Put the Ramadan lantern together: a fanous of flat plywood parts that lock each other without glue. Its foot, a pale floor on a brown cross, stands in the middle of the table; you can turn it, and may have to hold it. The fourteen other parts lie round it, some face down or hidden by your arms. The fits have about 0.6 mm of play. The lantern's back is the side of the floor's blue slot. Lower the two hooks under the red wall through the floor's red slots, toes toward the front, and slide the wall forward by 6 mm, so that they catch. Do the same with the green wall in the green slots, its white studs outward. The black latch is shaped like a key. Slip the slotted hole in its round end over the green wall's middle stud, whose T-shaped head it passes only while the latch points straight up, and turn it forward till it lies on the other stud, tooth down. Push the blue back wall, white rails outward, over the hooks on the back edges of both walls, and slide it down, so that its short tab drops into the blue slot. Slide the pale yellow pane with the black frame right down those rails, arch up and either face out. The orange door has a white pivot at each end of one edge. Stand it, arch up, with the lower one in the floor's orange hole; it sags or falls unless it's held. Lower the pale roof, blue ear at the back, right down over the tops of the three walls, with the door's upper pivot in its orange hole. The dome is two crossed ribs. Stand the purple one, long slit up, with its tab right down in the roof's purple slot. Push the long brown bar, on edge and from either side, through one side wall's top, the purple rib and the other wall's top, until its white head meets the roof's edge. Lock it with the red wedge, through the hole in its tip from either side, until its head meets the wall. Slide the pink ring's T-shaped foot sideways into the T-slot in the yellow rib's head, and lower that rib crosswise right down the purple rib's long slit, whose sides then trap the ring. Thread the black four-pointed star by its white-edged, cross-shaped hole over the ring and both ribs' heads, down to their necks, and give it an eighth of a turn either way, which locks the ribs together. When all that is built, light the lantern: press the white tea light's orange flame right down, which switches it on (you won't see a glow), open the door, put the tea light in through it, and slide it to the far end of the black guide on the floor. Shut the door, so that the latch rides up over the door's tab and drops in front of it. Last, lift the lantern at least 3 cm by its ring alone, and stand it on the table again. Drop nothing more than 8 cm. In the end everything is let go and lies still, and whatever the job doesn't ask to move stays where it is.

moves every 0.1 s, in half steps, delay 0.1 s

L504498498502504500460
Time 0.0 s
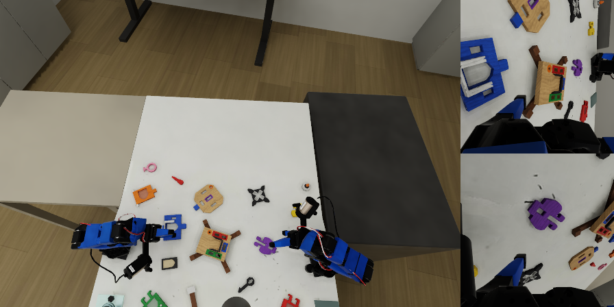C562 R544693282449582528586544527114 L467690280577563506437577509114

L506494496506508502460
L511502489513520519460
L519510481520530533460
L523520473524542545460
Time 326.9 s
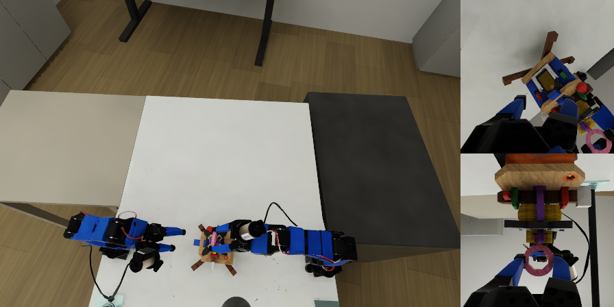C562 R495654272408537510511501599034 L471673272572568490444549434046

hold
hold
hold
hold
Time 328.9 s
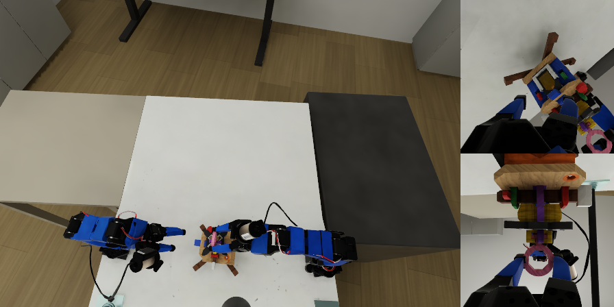C562 R495654272408537510511501599034 L471673272572568490444549434046

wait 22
R502500500
R502502500500500504490
R502516502
R500532502
R498548502
R500548504
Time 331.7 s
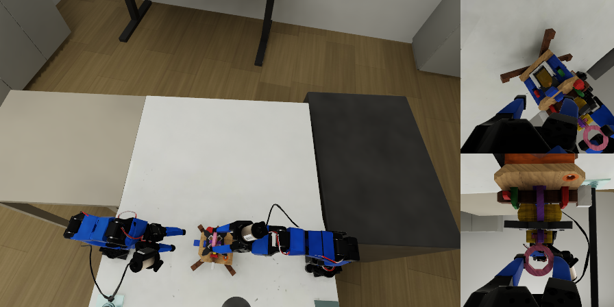C562 R495657272407534510511501599034 L471673272572568490444549434046

R500546504500502496490
R498546504500500494490
R500538502
R500534502
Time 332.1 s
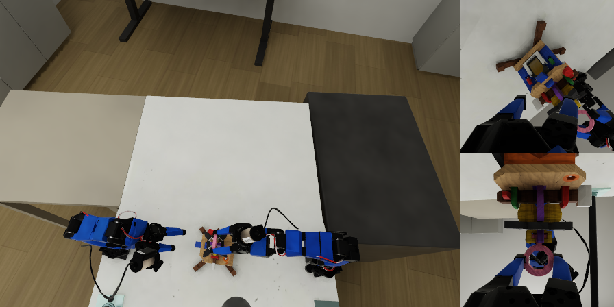C562 R495663272406534510511501599034 L471673272572568490444549434046

R500530502500500494490
R500530502500500492490
R500528502500500492490
R500530502499500490490
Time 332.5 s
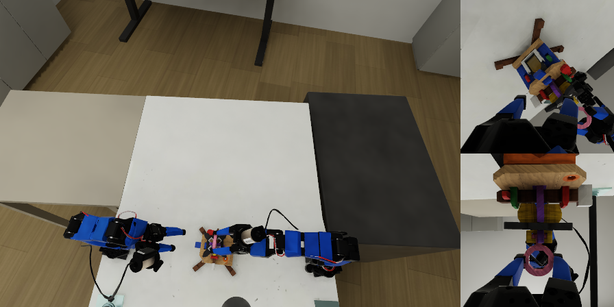C562 R495665272406532510511501599034 L471673272572568490444549434046

R502528504499500490490
R502528502499500490490
R502528506499502490514
R503528510499502490514
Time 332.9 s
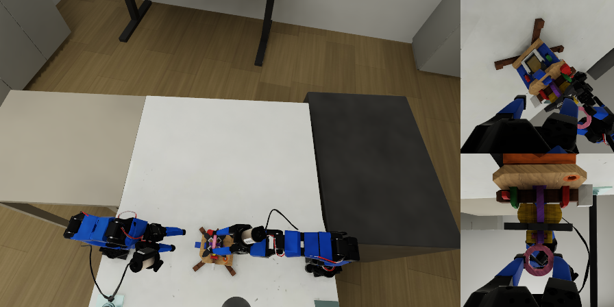C562 R495665272405531510511501599035 L471673272572568490444549434046

R503524510501502490512
R505526510501502488500
R508522506499502488500
R510518503499502490500
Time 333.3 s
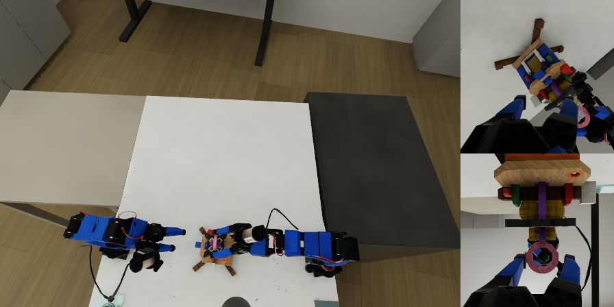C562 R495664273405529511512501599047 L471673272572568490444549434046

R524516503499502488500
R538514502501502486500
R556522499499502478500
R572534496498502470500
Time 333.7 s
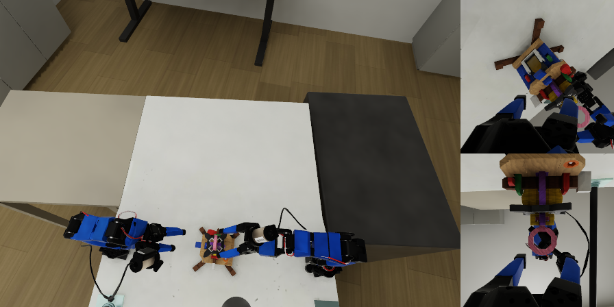C562 R501660272405528511512501599047 L471673272572568490444549434046

R588552493498502458500
R600570491495500446500
R594568491495500448500
R584562494495502452500
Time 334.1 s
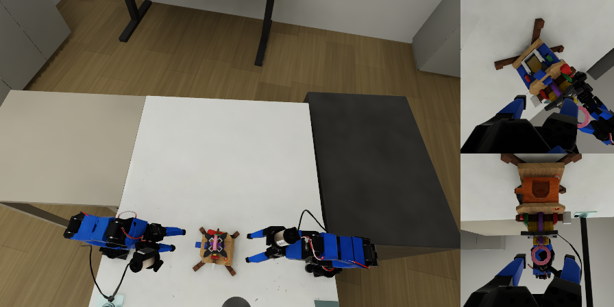C562 R519666270414550510512501599047 L471673272572568490444549434046

R552548497496502466500
R524532501499500478500
R512526501499500482500
R506522502499500486500
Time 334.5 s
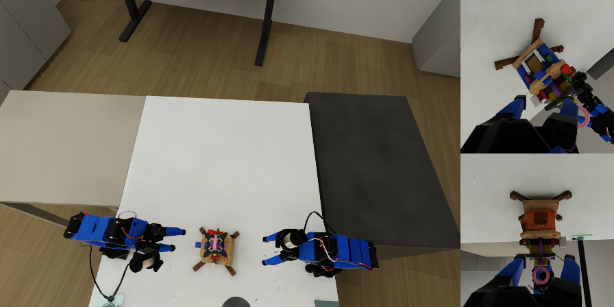C562 R528670269422562509512501599047 L471673272572568490444549434046

R506522502499500488500
R506522502499500488500
R504522502499500488500
R504522502499500486500
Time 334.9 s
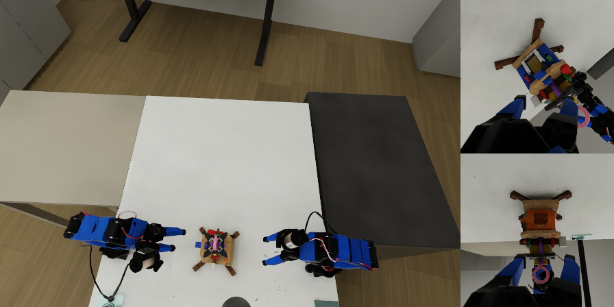C562 R528670269422562509512501599047 L471673272572568490444549434046

R504514502499500490500
R502510502500500494500
R502506500
R500504500
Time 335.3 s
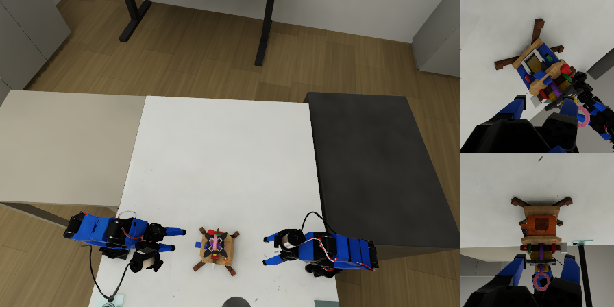C562 R529672269424565509513500599047 L471673272572568490444549434046

hold
hold
hold
hold
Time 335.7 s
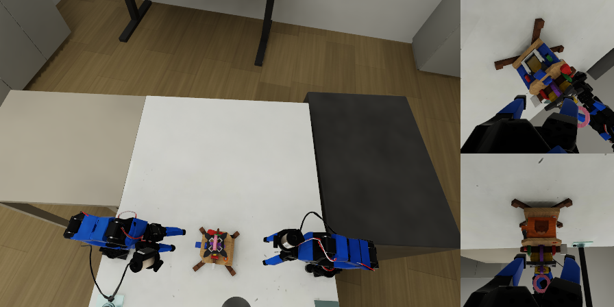C562 R529673269425565509513500599047 L471673272572568490444549434046

hold
hold
hold
hold
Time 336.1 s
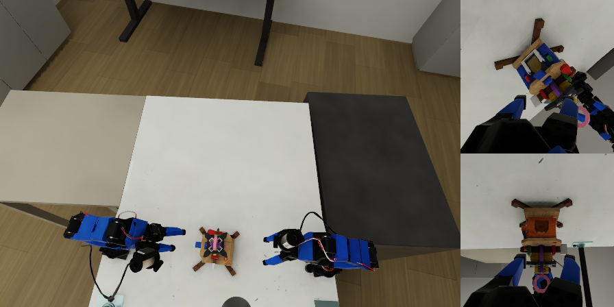C562 R529673269425565509513500599047 L471673272572568490444549434046

hold
hold
hold
hold
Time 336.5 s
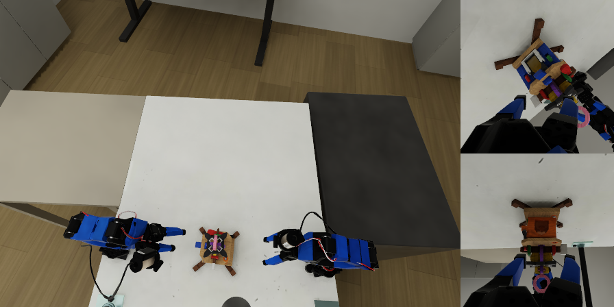C562 R529673269425565509513500599047 L471673272572568490444549434046

hold
hold
hold
hold
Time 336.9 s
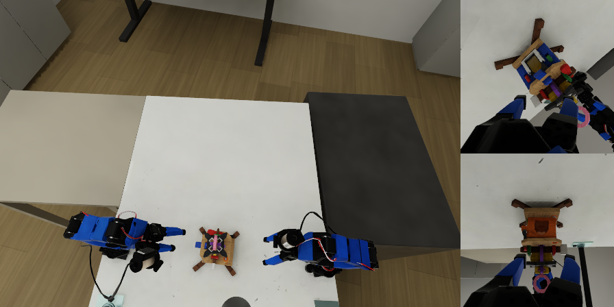C562 R529673269425566509513500599047 L471673272572568490444549434046

done
